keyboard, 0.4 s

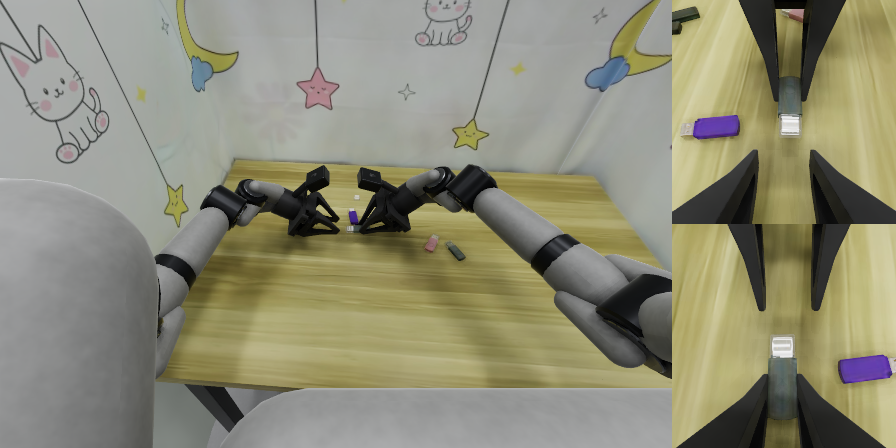R 62 515 494, -71 71 -1, 0 2 100, 18. L -4 512 498, 85 53 0, 1 -1 -100, 33. Base. Camera 555, 0 72 70, 100 0 0

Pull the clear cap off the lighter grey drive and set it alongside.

R> x18 L> d14
